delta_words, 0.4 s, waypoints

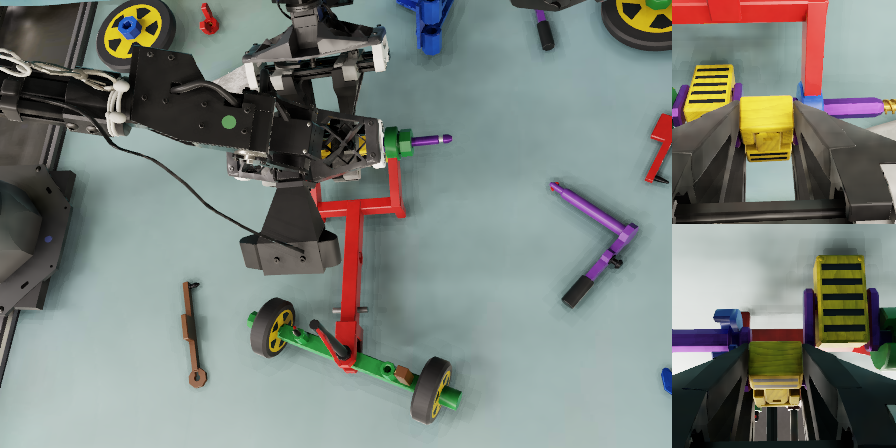R -184 635 380, -2 80 -60, 100 0 -4, 27. L -185 623 336, 0 94 34, -100 -1 3, 27. Camera 707, -25 89 37, 96 27 0

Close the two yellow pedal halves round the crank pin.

R right 2 up 1 away 5 cw 1 open 12 L up 2 away 1 open 11
